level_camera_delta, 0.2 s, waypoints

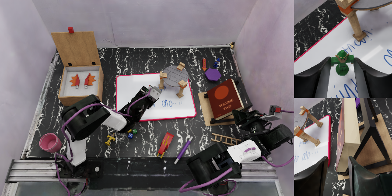R 410 777 388, -11 16 98, 84 54 1, 35. L 16 833 529, 43 15 89, 81 37 -46, 40. Camera 930, 1 86 51, 100 -1 0

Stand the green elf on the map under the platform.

R500500500500500500501 L537496499497506472460
